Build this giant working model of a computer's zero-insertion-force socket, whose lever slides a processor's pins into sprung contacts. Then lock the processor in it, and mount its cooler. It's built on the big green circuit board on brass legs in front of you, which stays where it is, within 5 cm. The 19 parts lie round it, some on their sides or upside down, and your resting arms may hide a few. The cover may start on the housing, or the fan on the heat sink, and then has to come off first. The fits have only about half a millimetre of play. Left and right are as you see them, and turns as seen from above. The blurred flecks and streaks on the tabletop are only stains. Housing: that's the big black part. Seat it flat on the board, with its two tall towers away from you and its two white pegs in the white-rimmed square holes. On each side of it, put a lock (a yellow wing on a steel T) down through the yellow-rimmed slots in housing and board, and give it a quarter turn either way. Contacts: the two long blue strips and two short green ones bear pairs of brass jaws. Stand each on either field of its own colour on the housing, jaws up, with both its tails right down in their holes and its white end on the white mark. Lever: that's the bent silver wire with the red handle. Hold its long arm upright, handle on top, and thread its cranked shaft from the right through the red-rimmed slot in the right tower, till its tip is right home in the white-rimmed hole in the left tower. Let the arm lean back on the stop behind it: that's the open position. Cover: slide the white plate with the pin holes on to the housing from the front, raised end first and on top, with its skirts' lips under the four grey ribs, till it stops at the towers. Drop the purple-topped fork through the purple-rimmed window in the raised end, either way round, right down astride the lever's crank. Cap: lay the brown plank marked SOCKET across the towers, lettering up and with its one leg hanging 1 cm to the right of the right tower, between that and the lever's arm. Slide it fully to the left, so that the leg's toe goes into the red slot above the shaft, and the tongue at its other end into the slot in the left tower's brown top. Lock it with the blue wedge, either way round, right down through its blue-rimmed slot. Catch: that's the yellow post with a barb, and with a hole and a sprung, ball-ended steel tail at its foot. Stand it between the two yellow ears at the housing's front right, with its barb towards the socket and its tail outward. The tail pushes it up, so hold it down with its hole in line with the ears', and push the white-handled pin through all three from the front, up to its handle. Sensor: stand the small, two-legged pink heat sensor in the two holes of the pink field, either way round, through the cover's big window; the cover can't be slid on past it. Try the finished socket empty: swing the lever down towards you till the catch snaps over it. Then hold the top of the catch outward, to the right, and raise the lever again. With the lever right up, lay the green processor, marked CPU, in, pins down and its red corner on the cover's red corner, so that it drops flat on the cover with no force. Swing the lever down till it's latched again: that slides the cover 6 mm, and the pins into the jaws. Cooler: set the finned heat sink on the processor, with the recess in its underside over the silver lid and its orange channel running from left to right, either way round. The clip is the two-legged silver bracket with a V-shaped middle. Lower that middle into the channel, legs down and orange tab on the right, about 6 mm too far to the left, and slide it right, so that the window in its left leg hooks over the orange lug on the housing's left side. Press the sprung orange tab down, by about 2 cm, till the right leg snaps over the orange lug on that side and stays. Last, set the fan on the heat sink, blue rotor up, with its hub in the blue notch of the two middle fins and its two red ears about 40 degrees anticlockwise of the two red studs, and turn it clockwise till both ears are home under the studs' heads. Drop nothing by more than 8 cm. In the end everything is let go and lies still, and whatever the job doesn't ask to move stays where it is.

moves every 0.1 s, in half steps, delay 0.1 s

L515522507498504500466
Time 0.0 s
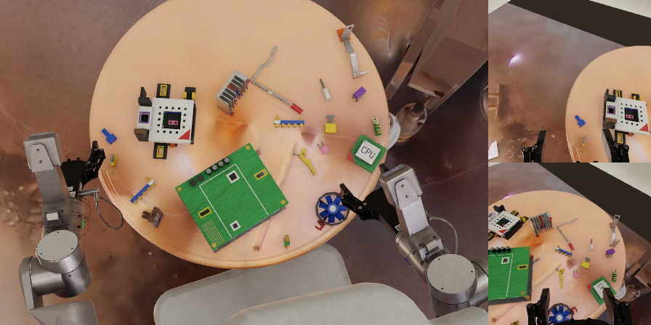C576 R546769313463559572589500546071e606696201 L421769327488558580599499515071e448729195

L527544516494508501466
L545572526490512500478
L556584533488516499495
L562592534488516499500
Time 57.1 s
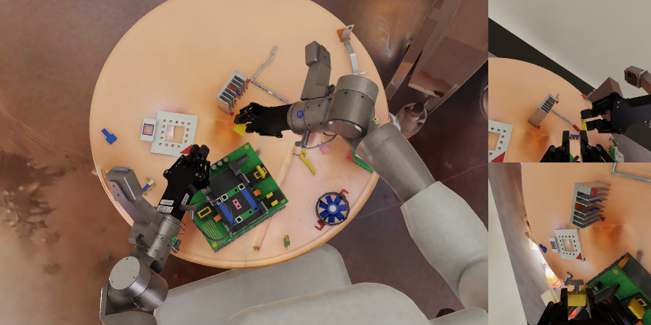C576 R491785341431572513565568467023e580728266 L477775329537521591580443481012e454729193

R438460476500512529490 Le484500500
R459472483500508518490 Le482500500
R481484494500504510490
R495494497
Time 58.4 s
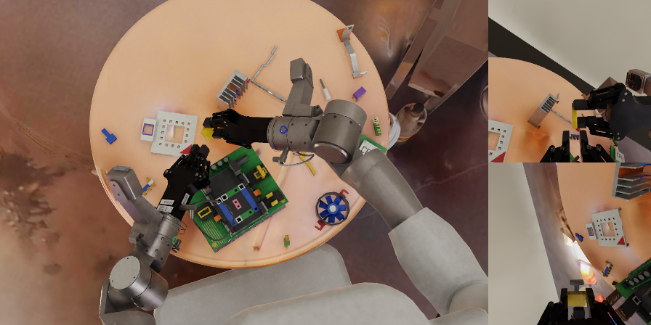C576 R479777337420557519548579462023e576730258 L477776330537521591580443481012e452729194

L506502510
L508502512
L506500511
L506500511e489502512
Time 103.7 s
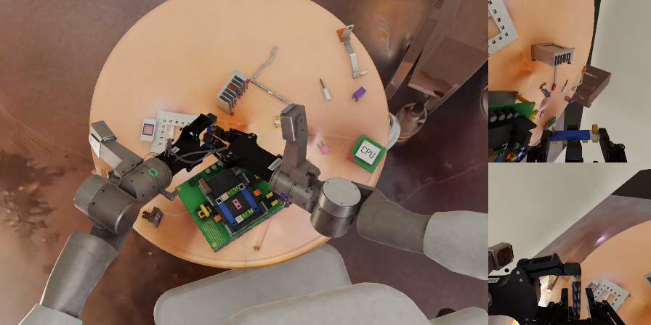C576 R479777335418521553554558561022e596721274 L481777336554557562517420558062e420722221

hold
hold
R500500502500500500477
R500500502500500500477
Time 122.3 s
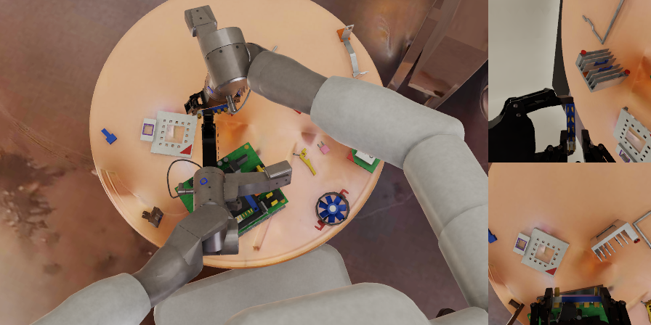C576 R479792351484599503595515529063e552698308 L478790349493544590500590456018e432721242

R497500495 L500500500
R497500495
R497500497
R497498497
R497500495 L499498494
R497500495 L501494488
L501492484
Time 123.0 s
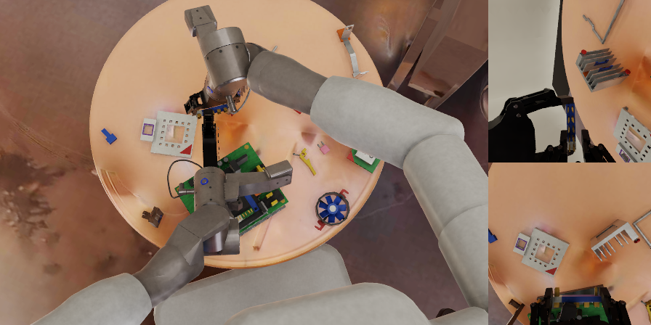C576 R478791351483599503595515529063e552698308 L478790348493543590500590456018e432721242

L501492484
L501494484
L504494482
L503496488
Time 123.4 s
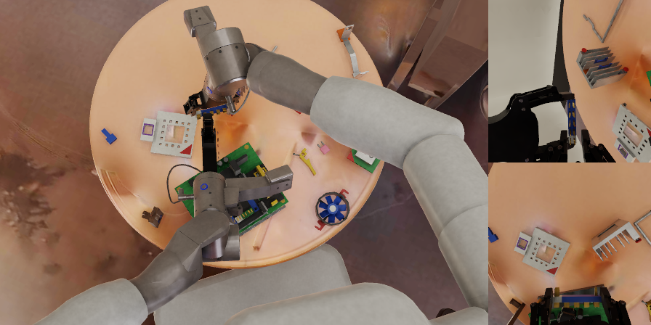C576 R478791351483599503594515529063e552698308 L478788346493543590500590457018e430721241

L501500494
hold
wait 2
L497498503
L494496507
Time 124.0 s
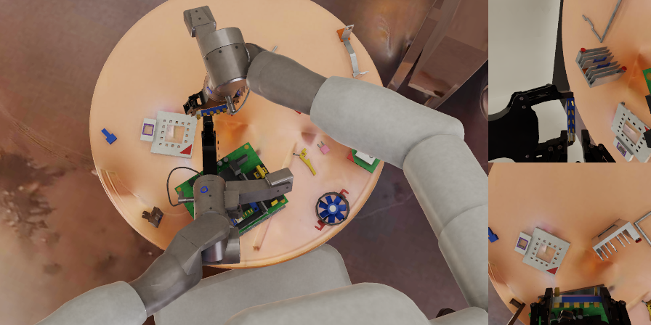C576 R478791351483599503594515529063e552698308 L478788345493544590500590456018e429721240

L495498511
L497502514
L499504516
L500502516
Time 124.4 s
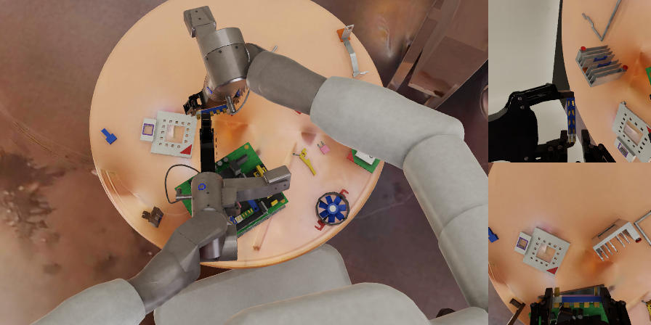C576 R478791351483599503594515529063e552698308 L477789346493544590500590456018e429721241

L500502516
L499504514
L499502512
L500500508
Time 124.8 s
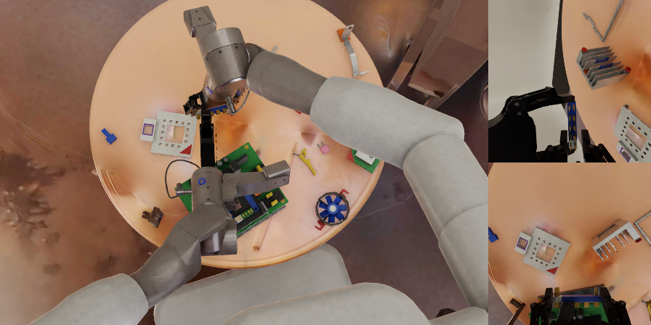C576 R478791351483599503594515529063e552698308 L477790348493544590500590456018e431721242

L501498506
L501498504
L501498504
L503498503
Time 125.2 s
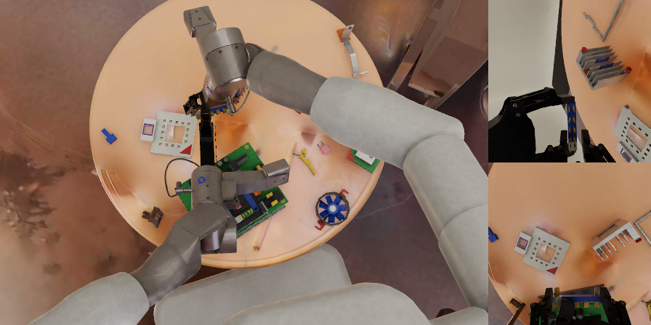C576 R478791351483599503594515529063e552698308 L477790349493544590500590456018e431721243

L502496502
L502496502
L502496502
L502498502
L502498502
L500498502
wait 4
L500498502500502498482
L500500502500502498482
L500500502500500500490
L500500500500500500490
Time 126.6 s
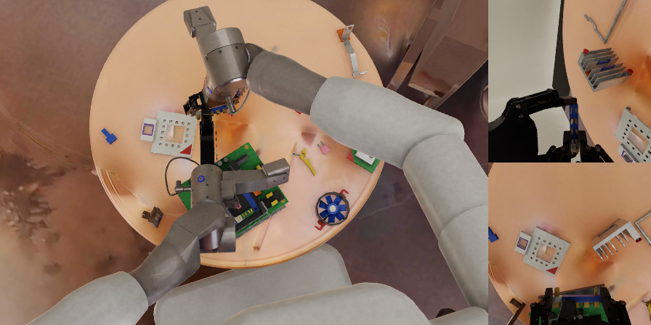C576 R478791351483599503594515529063e552698308 L478790350494543590500590456010e431721243

L500500500500500500490
hold
R500500502500500500514
R500500502500500500507
R500500500500500500505
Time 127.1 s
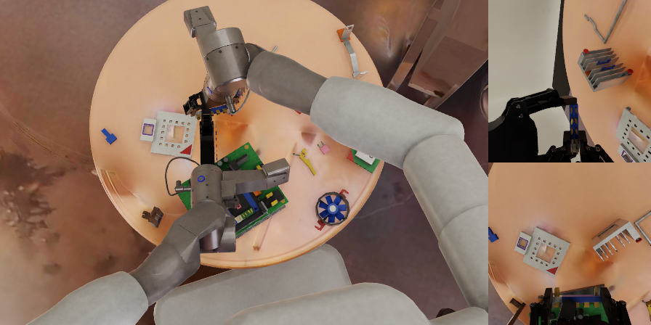C576 R478791351483599503595515529065e552698308 L478790350494543590500590456010e431721243

R500500500
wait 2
R502494500
R502488500
R504482501
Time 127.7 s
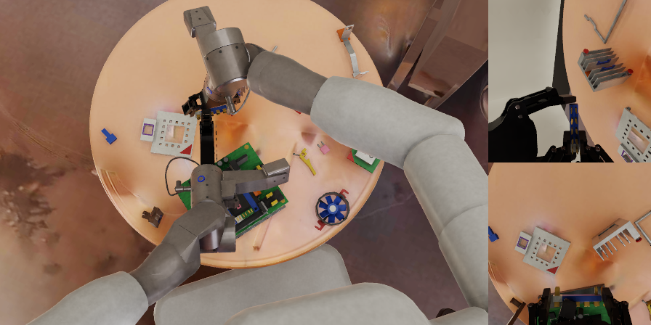C576 R478791350483599503594515529068e552698309 L478790350494543590500590456010e431721243

R503478503
R505466503
R508456502
R530476521503490505500
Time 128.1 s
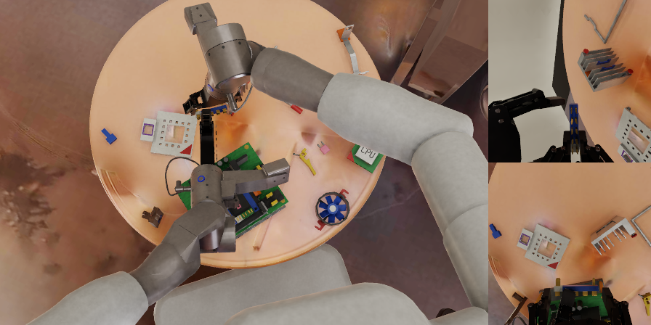C576 R479786350484599502594515529068e556697310 L478790350494543590500590456010e431721243

R551502540502482509500
R594528549502470509500
R614536548503460513500
R631546510503452515500
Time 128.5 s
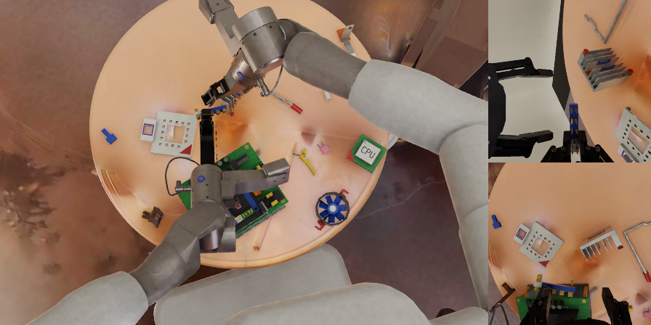C576 R489786356474597500586523546068e567695312 L478790350494543590500590456010e431720243

R627550473502442517500
R627556444502436519500e602476492 L506474491489510504490
R630556432502434521500e591482485 L511446480480518506490
R617554413502440519500 L521410470472532508490
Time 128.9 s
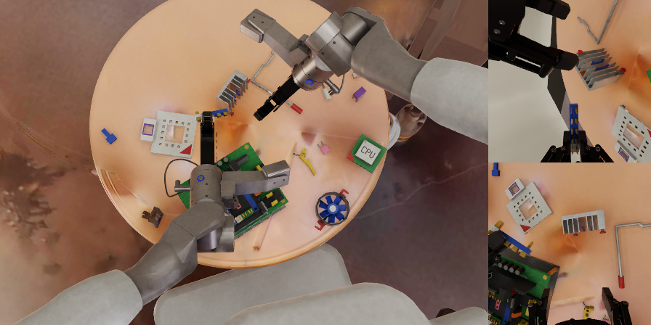C576 R510795351462592490556532576068e584691312 L478788348497549587497587450010e426717245

R594550400501448515500 L530402457461540510490
R555538391499460512500 L528420455459544511490
R535530395500470508500 L530450457459546511490e452402543
R518520418499480506500 L524476454459544511490e476422536
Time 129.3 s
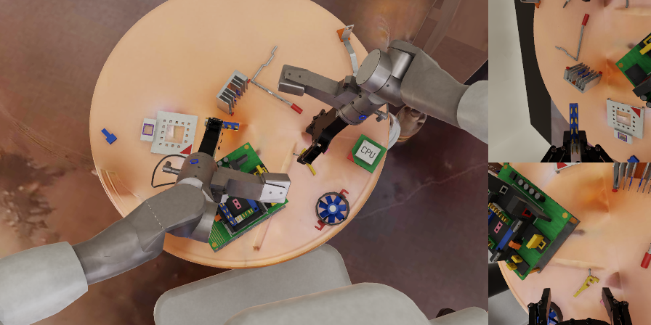C576 R525803332457587477523535591068e597690308 L484774338514574566475567430010e410697254

R513514439499486504500 L524486456457544511490
R508508471500494502500e513508487 L522492456456544513490
R506504489e508508492 L523494460458544513490
L526514457456544513490
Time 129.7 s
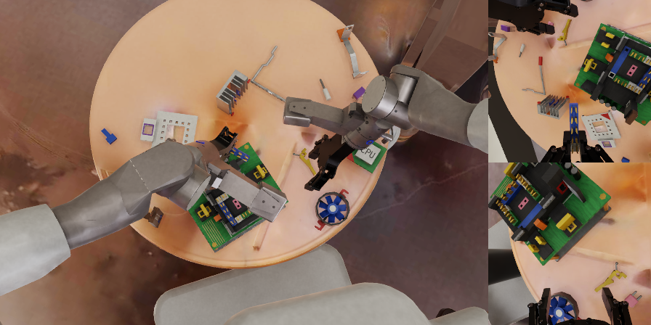C576 R527806322457586473514536592068e601690306 L490773326524592530447539425010e410685263

L524534458456542513490
R504502501 L521572460459538511490
R504502501 L520602464463534510490
L514602466469526510490
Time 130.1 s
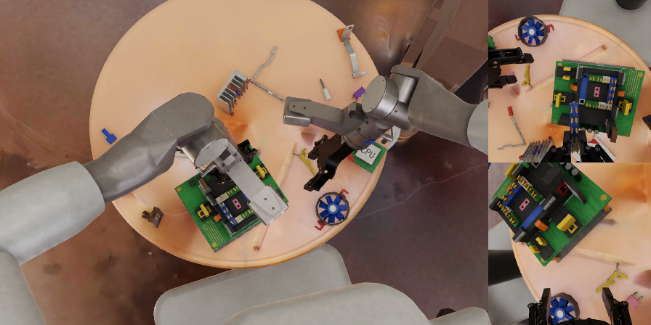C576 R527806322457586473515536592068e601691305 L495782317520598494423512437010e423684273

L510586474476518507490
L505556487487510503490
L501538494
L498522498
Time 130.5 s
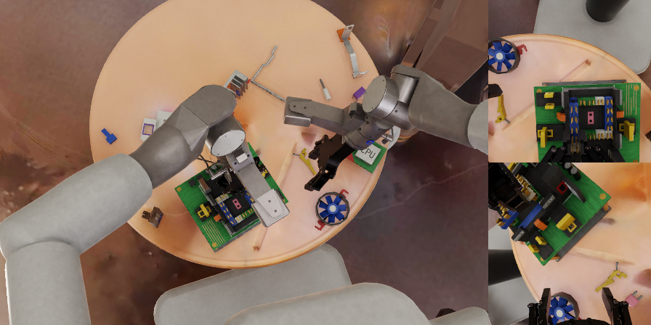C576 R527806322457586473515536592068e601691305 L497797313515596478416501446010e437691276

L501516496
L501510496
L501506496
hold
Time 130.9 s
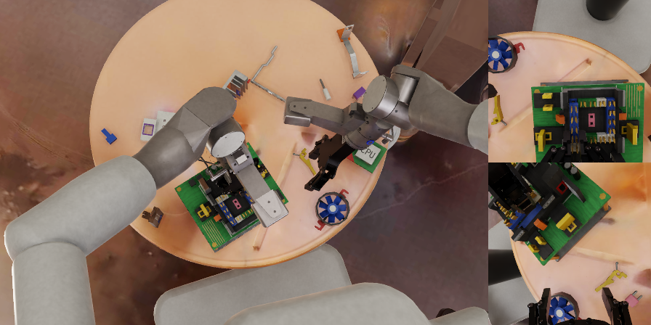C576 R527806322457586473515536592068e601691305 L497799313515596478416501446010e439693276

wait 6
L498500500
L498502500
L498506500
L498508500
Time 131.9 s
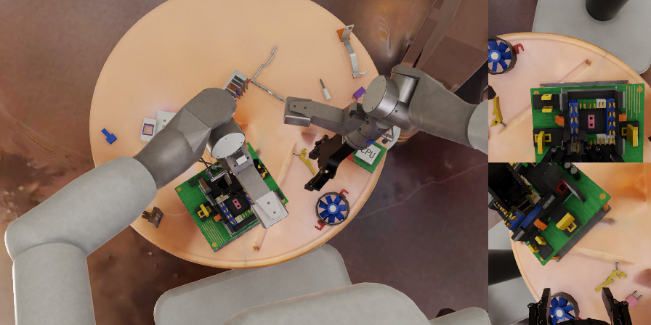C576 R527806322457586473515536592068e601691305 L497800313515596478416501446010e439693276

L498508500
L500506500
L500506500
L500506500
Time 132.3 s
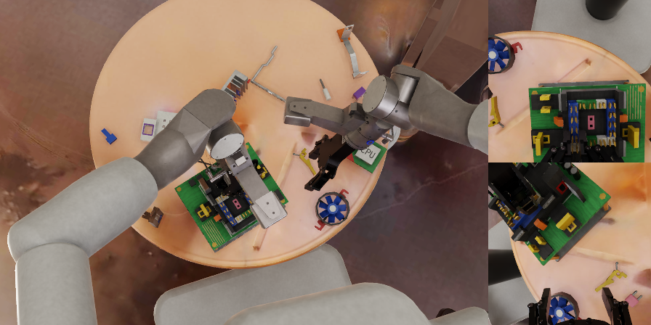C576 R527806322457586473515536592068e601691305 L496801313515596478416501446010e440693276

L500506500
L500506500
L498508500
L500500500
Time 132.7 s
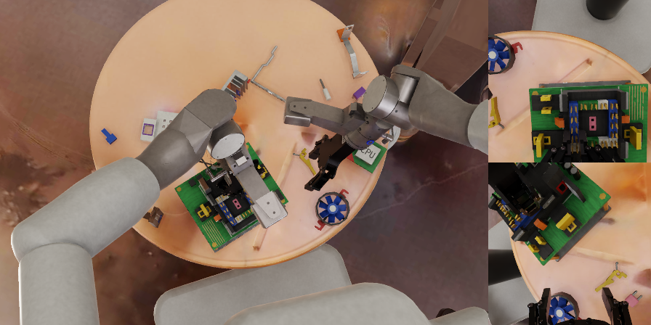C576 R527806322457586473515536592068e601691305 L497802313515596478416501446010e441694275

L500500500
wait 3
L500502500
L500504500
L500504500
L500506500
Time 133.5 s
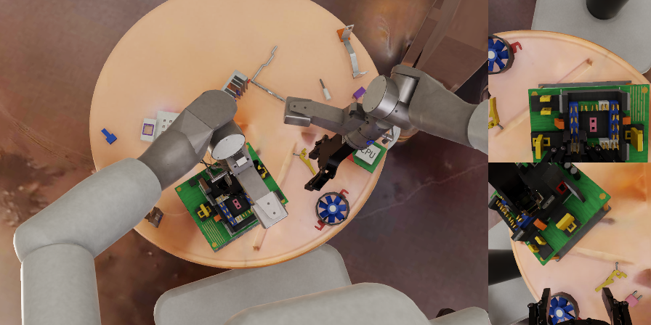C576 R527806322457586473515536592068e601691305 L497803313515596478416501446010e441694275

L500506500
L500506500
hold
hold
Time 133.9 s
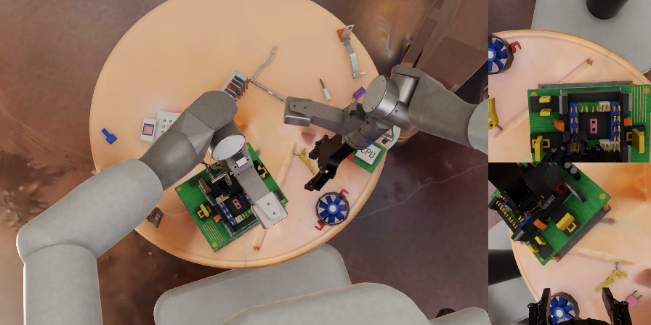C576 R527806322457586473515536592068e601691305 L497803313515596478416501446010e442695275

hold
hold
L500500500500498500514
L500500500500498500506
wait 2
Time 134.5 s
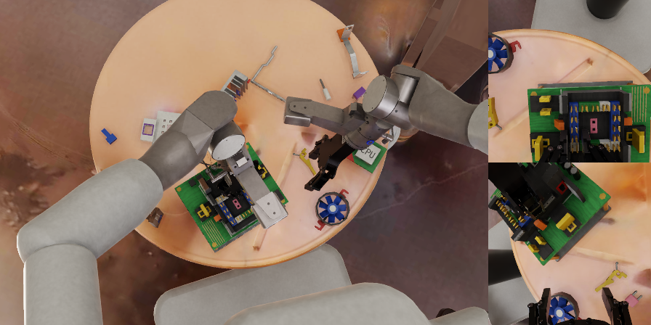C576 R527806322457586473515536592068e601691305 L497804313515596478416500446017e442695275

hold
hold
hold
R499504512504504499460 L498494502
R498510526509508498460 L497488503
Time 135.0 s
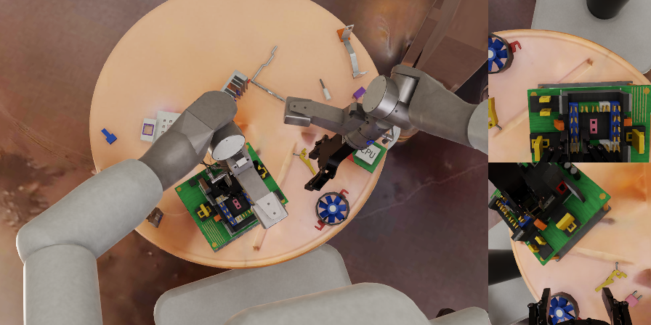C576 R527806323457586474515535592062e601691305 L497803313515596478416500445016e442695275

R495514542511514498461 L497482505
R493518550513518499481 L496478507
R491518551515518499492 L494472509
R489518549515516499500 L494468511
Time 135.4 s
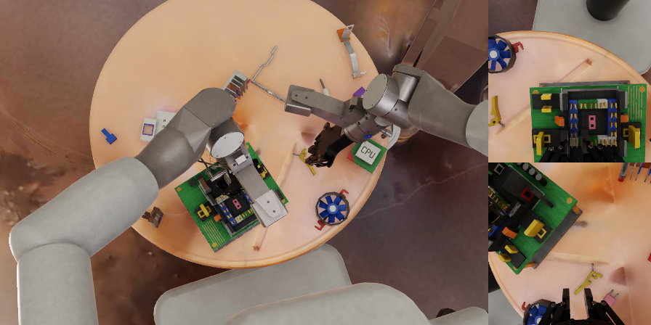C576 R528809332457589486526527593019e600692305 L496800313515596478416500445016e439693276

R489518551514516501500 L485452503500492498500
R488518553514518501500 L477436495499484496500
R490518553515518499500 L456416484497472493500
R487518550515518499500 L446402476496464491500
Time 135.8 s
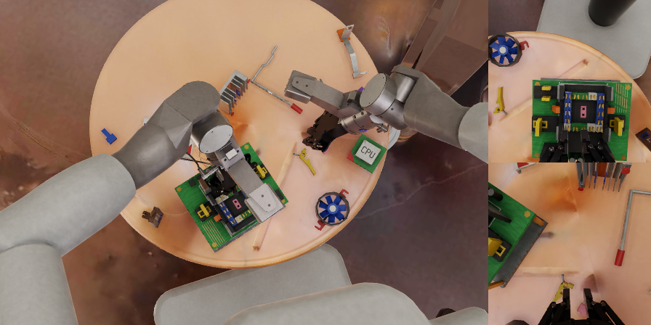C576 R527813343457590502537516591018e598696304 L493790312519596478422501438016e429688273

R487518550515518499500e480530489 L428430466494452489500
R489518551513518499500e478530489 L419464460493442486500
R490518545512516501500 L408494451491438486500
R491516541512514501500 L411508450491438484500e412494388
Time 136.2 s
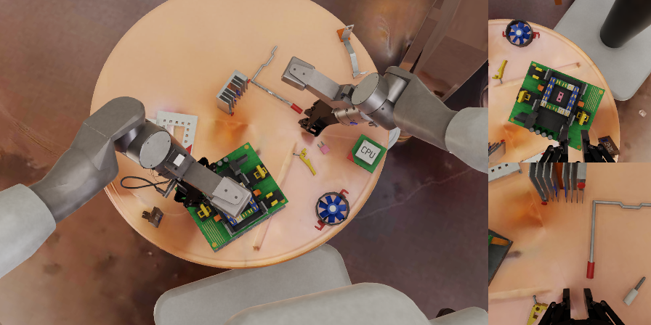C576 R526816355459590516549506587018e594700302 L479778305535592484450504413016e407683260

R492512529508512500500 L424550455491448486500
R491508521504508501500 L435588461492458490500
R492504510 L454604467493468494500
R493500503 L463602473493476496500
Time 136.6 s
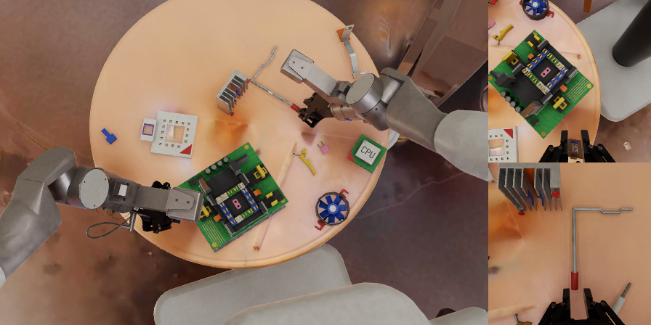C576 R526819360461589524555502584018e591703302 L465789299548588495484503401016e396686244

R492498498 L480576481495486497500
R492498498 L487556487497490497500
R492498498 L495526495
R492498498 L497510497
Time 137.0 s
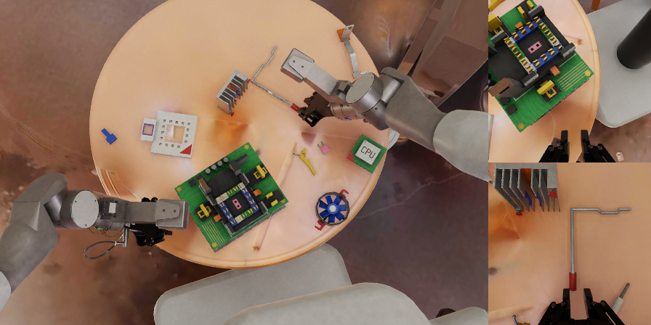C576 R526819361461589524555502583018e590703302 L460803295550587498494501400016e398692241

R494500499
R494500499
hold
hold
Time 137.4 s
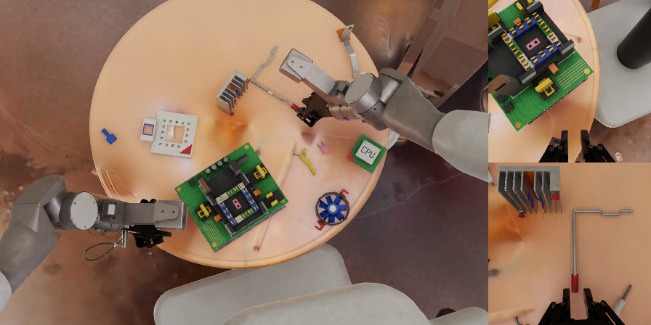C576 R525819361461589524555502583018e590703302 L460803295550587498495500400016e398692241

hold
R498504502
R495508503
R493510503500500498500
R493512503
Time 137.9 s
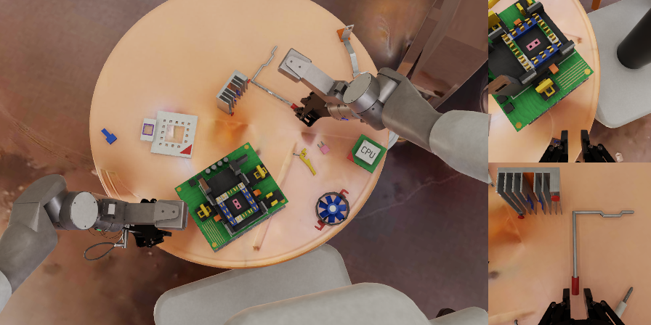C576 R524819361461589524555502583018e588704302 L460803295550586498495500400016e398692241

R495512503
R497512503
R498514502
R498514502
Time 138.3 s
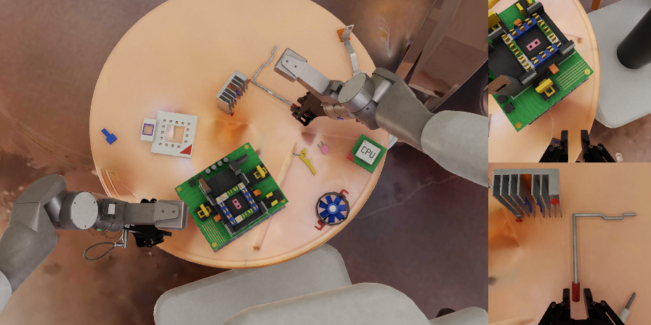C576 R522821362461589524556502583018e585705302 L460803295550586498495500400016e398692241

R500514502
R500514502
R498514502
R500510500
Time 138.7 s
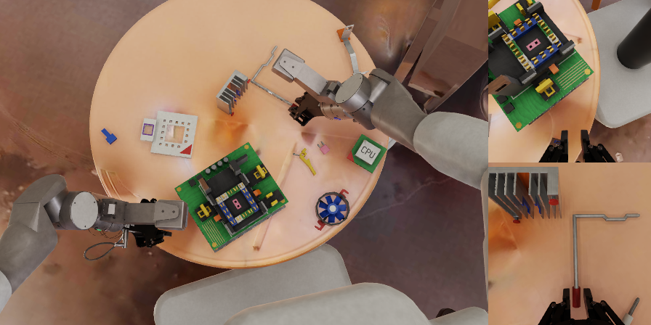C576 R521824362461589524556502583018e582707302 L460803295550586498495500400016e398692241

R500508500
R502506500
R502504498
R502502498
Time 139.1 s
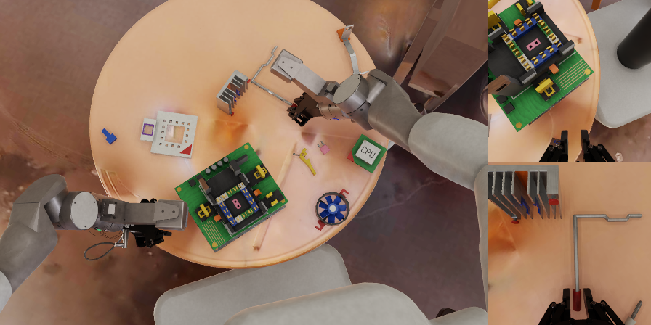C576 R521825363461589524556502583018e580707302 L460803295550586498495500400016e398692241

R502502498
R504502499
R504502499
hold
R502502500500500498482
R502502500500500498482
R500502500500500500490
